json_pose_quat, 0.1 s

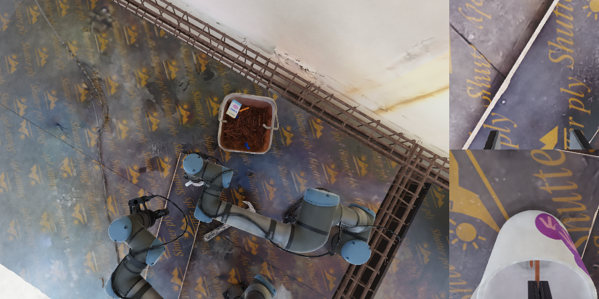R 660 160 131, -18 14 -97, -60 -80 0, 4. L 618 379 212, -7 -14 -99, -23 -96 15, 60. Camera 637 19 1281, 7 -4 -100, -51 -86 0
{"right": {"position": [0.660, 0.160, 0.131], "rotation": [0.039, -0.942, 0.315, 0.108], "gripper": 0.004}, "left": {"position": [0.618, 0.379, 0.212], "rotation": [0.075, 0.990, -0.116, -0.024], "gripper": 0.060}}

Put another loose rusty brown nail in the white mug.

{"right": {"position": [0.659, 0.159, 0.119], "rotation": [0.037, -0.942, 0.315, 0.109], "gripper": 0.000}}
